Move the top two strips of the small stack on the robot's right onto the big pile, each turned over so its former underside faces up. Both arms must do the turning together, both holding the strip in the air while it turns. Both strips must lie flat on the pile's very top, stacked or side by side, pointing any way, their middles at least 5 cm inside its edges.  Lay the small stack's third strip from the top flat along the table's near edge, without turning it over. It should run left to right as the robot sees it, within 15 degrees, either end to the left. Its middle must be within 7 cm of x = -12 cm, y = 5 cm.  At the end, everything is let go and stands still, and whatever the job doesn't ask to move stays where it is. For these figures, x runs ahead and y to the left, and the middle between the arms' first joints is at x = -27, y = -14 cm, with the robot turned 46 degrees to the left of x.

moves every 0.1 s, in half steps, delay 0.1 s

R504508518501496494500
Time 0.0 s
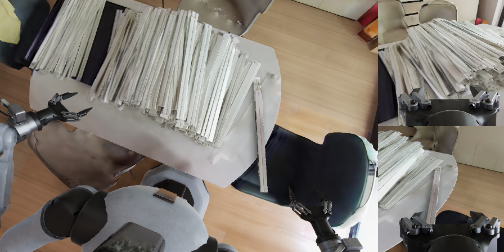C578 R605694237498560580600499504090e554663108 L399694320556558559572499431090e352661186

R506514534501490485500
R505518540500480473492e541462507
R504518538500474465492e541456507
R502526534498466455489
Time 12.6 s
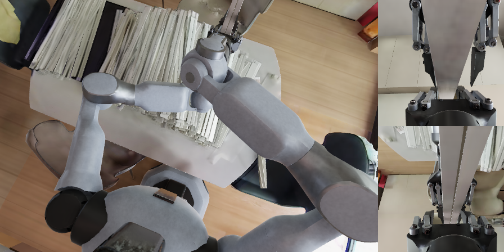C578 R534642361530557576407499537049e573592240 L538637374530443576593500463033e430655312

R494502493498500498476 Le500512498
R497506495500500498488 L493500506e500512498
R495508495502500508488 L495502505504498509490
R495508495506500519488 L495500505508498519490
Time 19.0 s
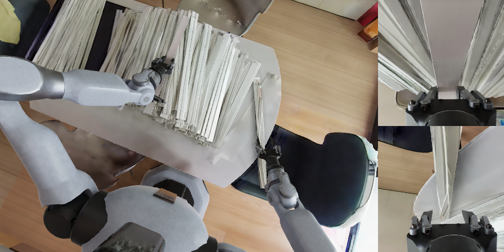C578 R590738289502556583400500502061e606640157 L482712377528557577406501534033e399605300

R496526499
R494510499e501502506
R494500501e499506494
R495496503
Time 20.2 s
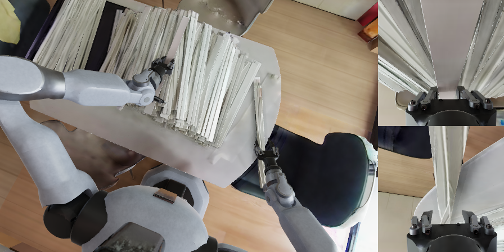C578 R591743288502557582400500502061e608639163 L482713377528557577406500534033e399605300

R494498501
R496498501
hold
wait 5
R500506500500500500495 L500500500500498500521
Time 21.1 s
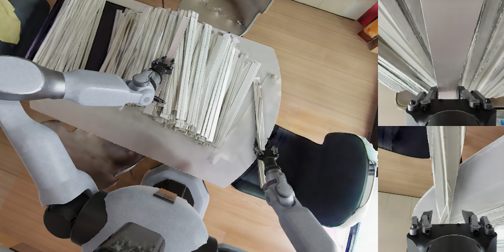C578 R590743288501557582400500501061e608639163 L482713377528557577406500534033e399605300

R502514502500500500495 L500500500500498500521
R504520499500502500495 L502500500498500500516
R507522494 L502498500500500500505
R505520493 L502472502
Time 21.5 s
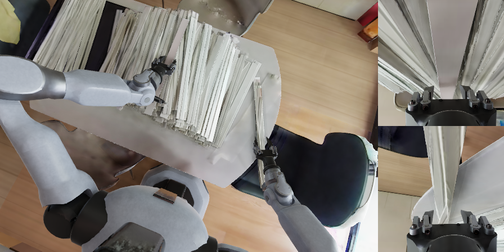C578 R589744289501557582400500501056e609638166 L482713377527558577406500534053e400605300

R507516496 L500448502
R505512497 L501432504
R505510497 L503432503
R505506497 L504456501
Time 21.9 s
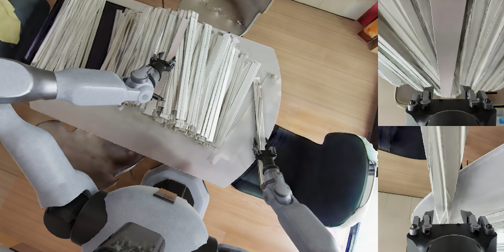C578 R589746289501557582400500501055e609638169 L482704377527558577406500534053e397601297

R505504497 L502482502
R505504497
R505504497
R505504497
R505504497
R505504497
R503504497
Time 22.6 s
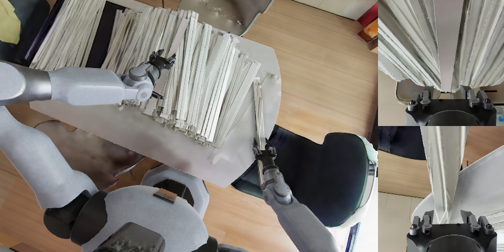C578 R589747288501557582400500501055e609638169 L482700377527557577406500534053e395599295

R503502497
R502502500
hold
hold
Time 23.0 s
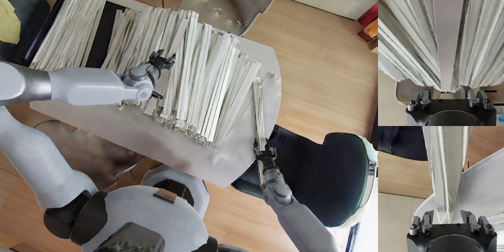C578 R590747288502557582400500502055e609638169 L482700377527557577406500534053e395599295

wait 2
R498500500500498500480
R500500500500498500480
R500500500500500500487
hold
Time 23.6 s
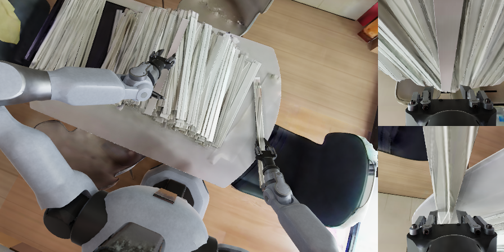C578 R590747288501557582400500501037e609638169 L482700377527557577406500534053e395599295

hold
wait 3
R498502500
hold
hold
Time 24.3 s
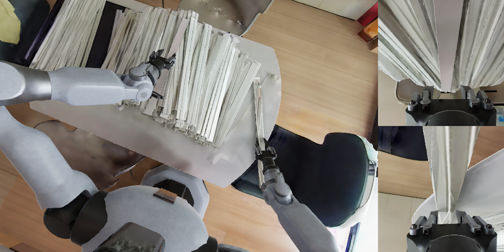C578 R590747288501557582400500501036e610638170 L482700377527557577406500534053e395599295

R502502500500500500484
R502502500500500500484
R502502500500500500488
R502502498500500500488
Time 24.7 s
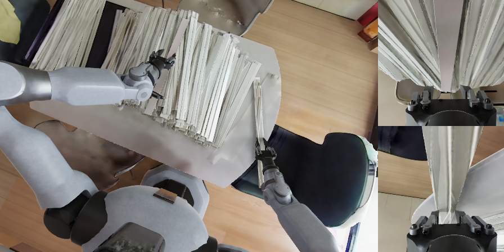C578 R590747288501557582400500501033e610638170 L482700377527557577406500534053e395599295

R502502498498500500488
hold
hold
hold
hold
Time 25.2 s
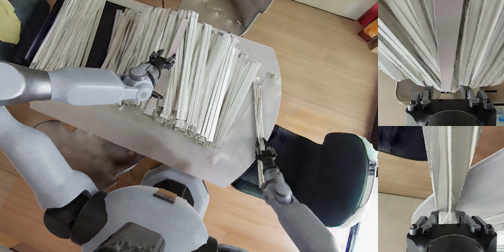C578 R590747288501557582400500501033e609638169 L482700377527557577406500534053e395599295

R502490500 L503472503496500491500
R502478500 L506446509491500479500
R498454502 L509432514487500462500
R495436507 L509438514485498450500
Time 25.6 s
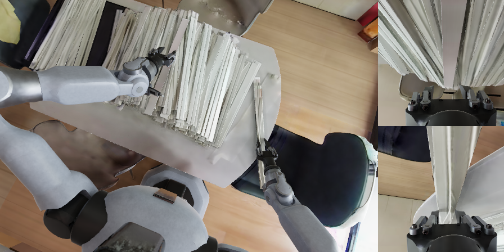C578 R591745287501559581400500502033e608639164 L484694377535558574407512534053e388601292

R490412521 L505438515480496441500
R487396532 L511436514477498434500
R476376548506502499490 L514432517474498430505
R470366558506506499490 L514438515474498430505
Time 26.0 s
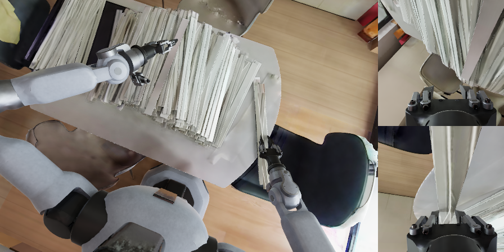C578 R589733289501560580400500502033e604643152 L487682379556550566419551529053e373609286

R459362571506508499490 L520440516476498432505
R456364576506510499490 L523448513474498432500
R450366577505508497490 L531450509474500430500
R448372579503508497490 L533456509474500432500
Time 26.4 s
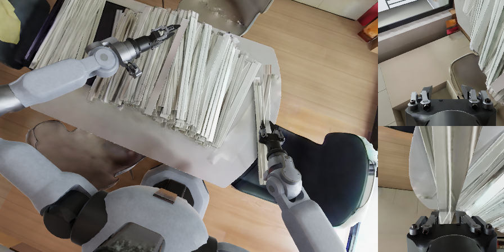C578 R582705303508559580401499511033e607636163 L493666381578522558464592513059e366621285

R445374584503508497490 L540464505472500432500
R446376586505510497490 L549468501472500432500
R447380590505510497490 L555478498473500434500
R443384591503510497490 L558484495473500434500
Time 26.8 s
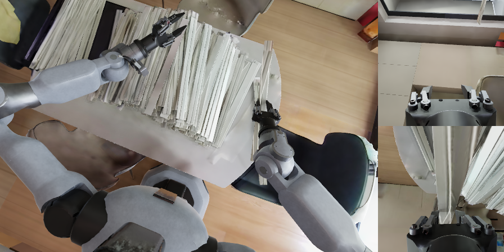C578 R571682319515559579402499519033e607617186 L502656382582490557516598493059e372629292

R441386593503512497490e456424621 L564492492472502432500
R436388597505512497490e445432617 L565494489474502432500
R430398598506512499490 L567500487472502432500
R428404596504512499490 L567502487472502432500e607578546
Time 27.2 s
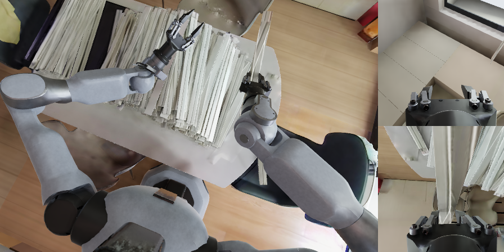C578 R558661336522559578404500527033e597601211 L514651380569462561562574476059e388639303

R431414592504512501490 L568502485472500432500
R434420587504512501490 L566504485472500430500
R441440573502510500490 L570500482474502432500
R445452564502506500490 L568498483476500438500e636560504
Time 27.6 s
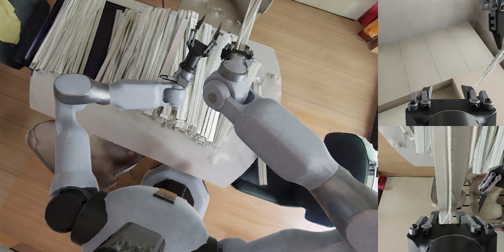C578 R543646353528558576406500534033e581591230 L527649377545445570590528465059e411654310

R460468548 L562470484485500460500e601522502
R468474538 L558444483494500481500
R486486520 L523438495498498492500
R495492507 L511444495
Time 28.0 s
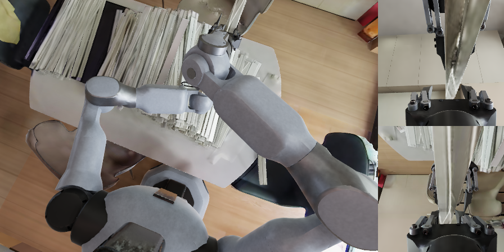C578 R535641362530558576407501536033e571589238 L538643374530443576593501464059e429660311

Re495492495 L500470500500500500460
Re495490495 L502486498500502500460
R500494502 L503500497500502500471
R506496501 L498502500500500500487
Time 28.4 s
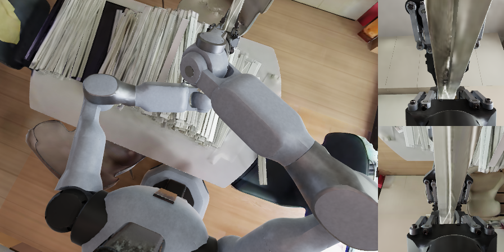C578 R534641362529558576407500535033e570588239 L539637374530442576593500463033e430657312

R506496501 L498502500500500500487
R507496503 L498502500500498500487
R507496503
R506496501
R506496501
R507496503
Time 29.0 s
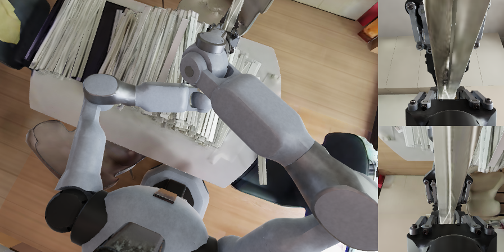C578 R533641362529558576406500535033e570588239 L539637374530442576593500464033e430657312

R507496503
R506496501
R507496503
R507496503
R507496503
R505500497502502500522
R504504491502502500522
R499508488502502500517
R491510486502500500505
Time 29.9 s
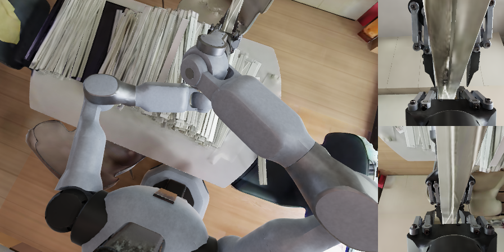C578 R534641362530558576407500537051e570588238 L538637374529442576593500464034e430657312

R493506489500498500467
R497502495500500500467
R498498498500500500477
R502500498500500500488 L497500503
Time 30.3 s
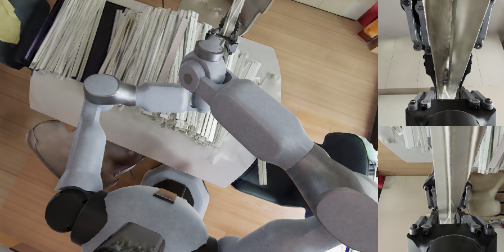C578 R533643360529558576407499536033e571588238 L539637373530442576593500464034e430657312

R502500498504500509488 L498500502502500510490
R500500498508500519488e525506484 L498500502506500519490
R498500498513500532490e542518476 L498500502513500532490
R498500498515502540490 L500502500515500540490
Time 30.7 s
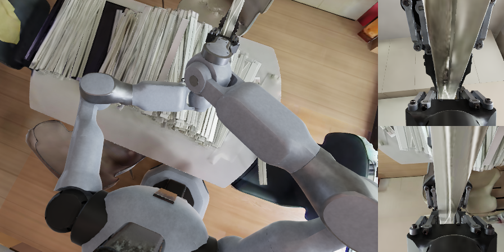C578 R533643360523557579407488536033e575590235 L539637373536443574592511464034e426654312

R497500497520500551490 L502502500520500551490
R496500499523500558490 L502502500523500558490
R495500497522500563490 L500504500524500562490
R495498497523500565490 L500504500525498564490
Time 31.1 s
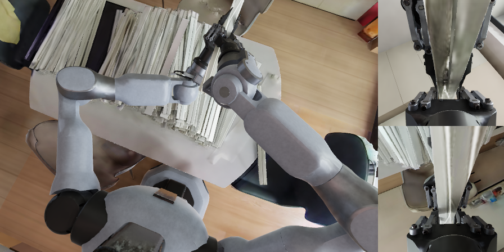C578 R532642361503549587420449531033e589601229 L541637373557450565580551468033e415643312

R495496497525500564490 L500504500525498564490
R495498497525500564490 L498504500525500564490
R495498497525500564490 L496504501525500564490
R497496497525500564490 L496504501527500564490
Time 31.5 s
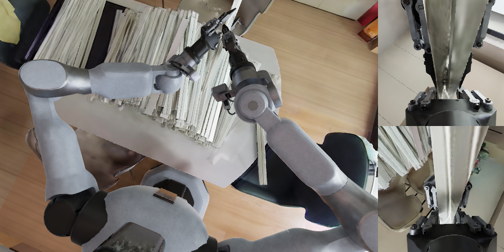C578 R531641361483529594454413518033e601619222 L542639373576471558547586481033e404626308

R498496498525500564490 L496504501527498564490
R500496498525500564490 L497504503525498564490
R502494498525502564490 L497504503525500566490
R502494498525502564490 L497502503527500566490
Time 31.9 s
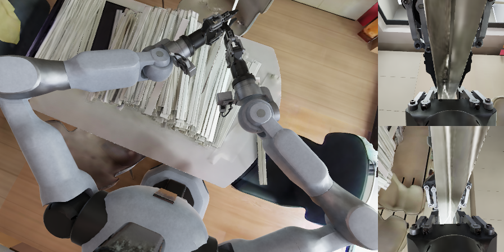C578 R530641361476504597493400503033e606637219 L542640372583495555508600497033e400610303

R502494498525500564490 L495502503527498566490
R502496498525500564490e484568520 L493504506527498566490
R504494499527500564490e478556530 L493502506527500564490e547420454
R502494500527500564490 L494502508527500564490e557428454
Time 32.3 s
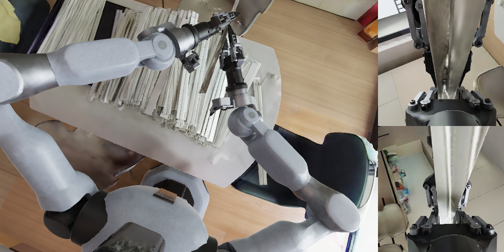C578 R531639361483472595545413482033e603657221 L542642372577528557455588518033e408588292

R504496499525500564490 L492504508527498566490
R506494499525500564490e459530556 L492500508527498566490
R506492499525502564490e456510567 L492498508527498566490
R504494499524502562490 L490498509529498563490
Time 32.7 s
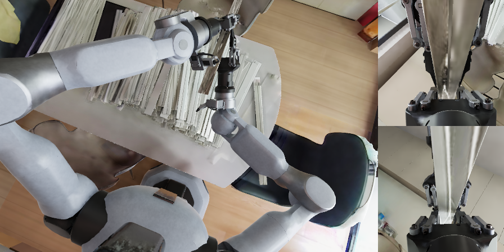C578 R532638360502452587580448469033e596667231 L541643372559550564421553531033e422575282

R502494500523502554490 L490496510525500558490e563484478
R502498500522500550490e450506559 L490500509523500554490e550500495
R506498501517500539490e460494548 L494500508517498539490
R506494501513502532490 L495496507515498531490
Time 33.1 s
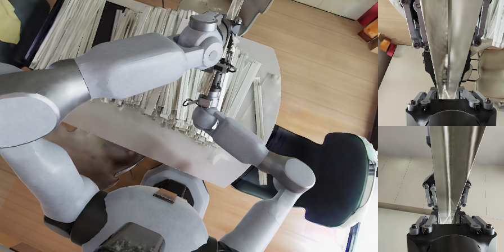C578 R532638360522444580592485464033e586670242 L539643373539558572408515537033e435571277

R504496499508502517529 L495496507508498519490e506514517
R502498500503502505529e496470517 L495498505503498505490e481522535
R506526499500502500522e503468512
R500544498502500498506 L503502497
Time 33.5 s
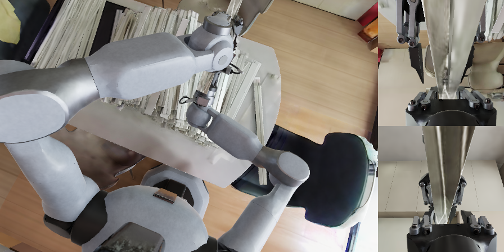C578 R533639360531443576593501463058e583668247 L538643374530557576407501536033e437573279

R529564481497500486500 Le485518524
R555568463494500475500e556478448 Le480524531
R565562452489500453500e578448429 L489506496
R549552452485500436500 L477502497
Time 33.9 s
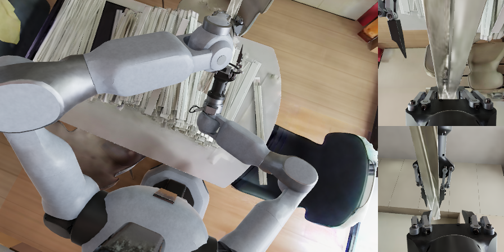C578 R541651355522441578592486463061e589665240 L538643374530557576407501536033e434575283

R553550451486502429500 L459502499
R549550452486500429500 L449502501e443510513
R551548452486500429500e550422415 L433506503e429514514
R550546450486500429500e540420415 L430514499
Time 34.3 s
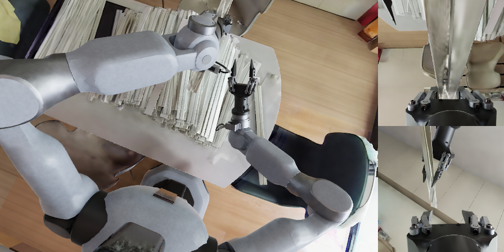C578 R551662345492446584572439467061e603653222 L529642375530557576407501536033e425576284

R548548450486500427500 L418522498
R552550449486502427500 L408528500
R550548450486502429500 L404544501498498502490
R550546450486502431500 L406556501
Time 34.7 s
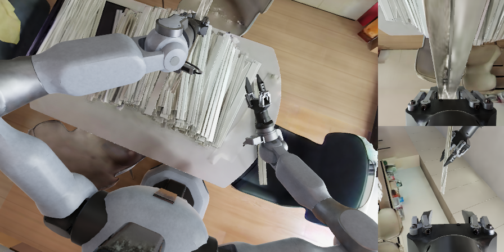C578 R561674334467467588530408476061e610639203 L512647376530557576407501536033e409578284

R548548450488502429500 L414570499500498502490
R546548451488502429500 L420580500
R544548451488500431500 L434594497498498502490
R542546451488500431500 L440602497
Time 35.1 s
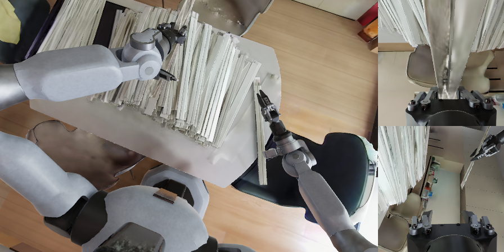C578 R569685325458494590484402486061e611633186 L497658377530556577406501535033e397583283

R543548453488502431500 L452610495e476546528
R536546453488500431500 L458612497e483550533
R533548454488500431500 L468614495
R529550455489500433500 L476610493
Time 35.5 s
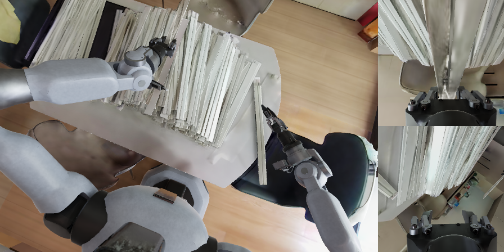C578 R580699313465529589431428496061e609634167 L486680378529557577406501534033e392592289

R523554456489498433500 L482602494
R521556456489498433500 L487596495
R517564455489498433500 L491580496
R512576454487498433500 L493570497
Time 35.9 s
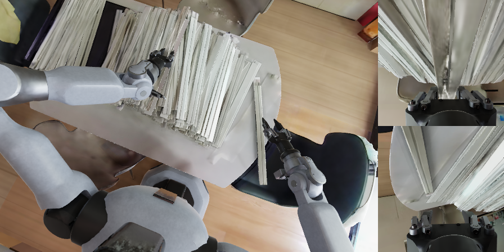C578 R588712303487551585404472501061e606640157 L483699377529557577406501534033e395599295

R503594452490498457500 L496556499
R496604454496498482500 L498548498
R502604463497500495500 L500532500
R502590475 L500522500
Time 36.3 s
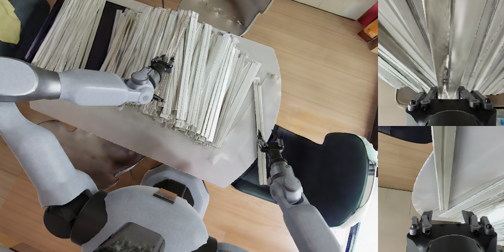C578 R590731295501556583400499502061e607639160 L482710377528558577406501534033e398604299

R501566487 L500510500
R500552492 L500504500
R500526498e505504521
R500508500e500508500
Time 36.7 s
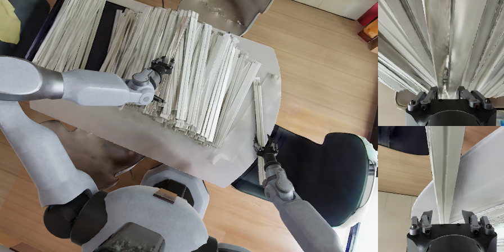C578 R590743292501557582400499501061e610635171 L482712377528558577406501534033e398605300

R501496504
R500496502
R502498502
R500498502
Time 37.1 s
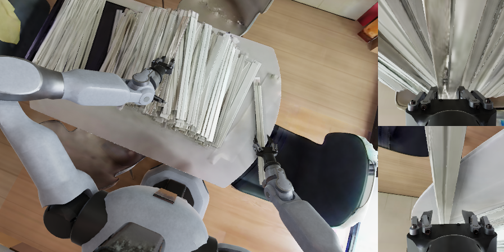C578 R590744292501557582400499502061e610636171 L482712377528558577406501534033e399605300

R499496504
R499496504
R498496502
R498496502
R498498502
R499496504
R499496504
R499504504500500500495 L500500500500498500521
R497510505500500500495 L500500500500498500521
R498512502502500500495 L502500500500500500516
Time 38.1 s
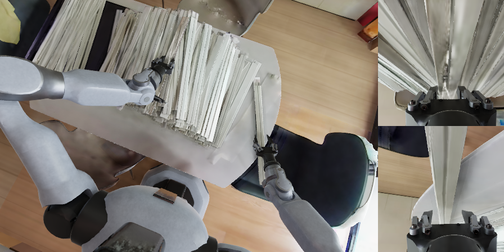C578 R590745292501558582400499502058e610636172 L482712377528557577406500534043e399605300

R500512502 L502500500500500500505
R500512502 L502476500
R501508504 L500452500
R500504502 L502426500
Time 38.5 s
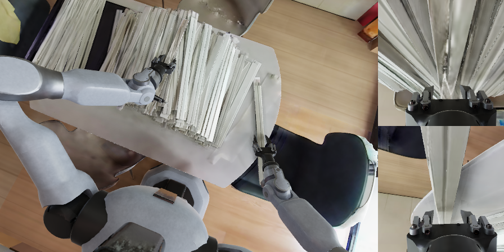C578 R590747292501557582400500502055e611636176 L482710377527558577406499533053e398604299

R501500504 L504418499
R499498504 L506422499
R501498504 L504432499
R501498504 L503462497
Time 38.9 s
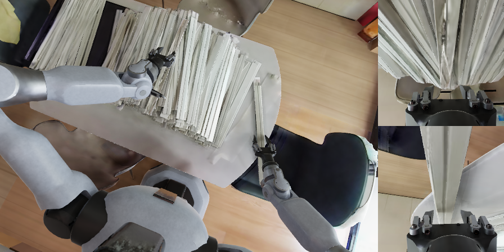C578 R590748292501557582400500502055e611636177 L482695377527558577406500533053e394598294

R499496504 L504484499
R499496504 L501500496
R499496504
R499496504
R499496504
R499496504
R498498502
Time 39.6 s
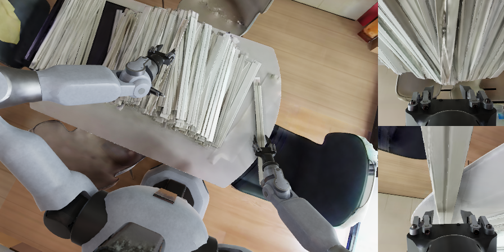C578 R590748292501557582400500502055e611636177 L482692377527557577406500533053e392596292

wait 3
R500496500
R500494500
R498498500
R496502501
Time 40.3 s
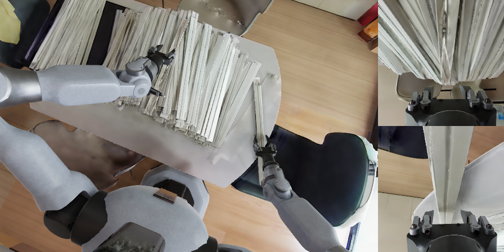C578 R591748292502557582400500502055e611636177 L482692377527558577406500533053e392596292

R496502501
hold
hold
hold
R502500500500500500480
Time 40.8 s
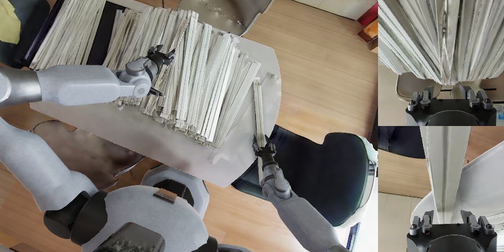C578 R590748292501557582400500502055e611636177 L482692377527557577406500533053e392596292

R500500500500500500480
R500500500500500500487
hold
hold
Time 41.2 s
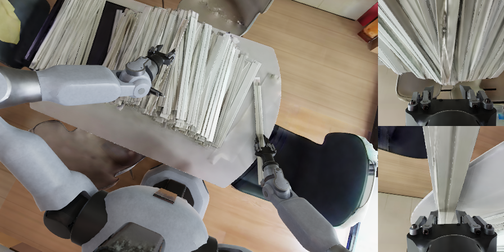C578 R590748292501557582400500502036e611636177 L482692377527557577406500533053e392596292

hold
hold
R500502500
R500504500
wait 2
R502502498498500498484
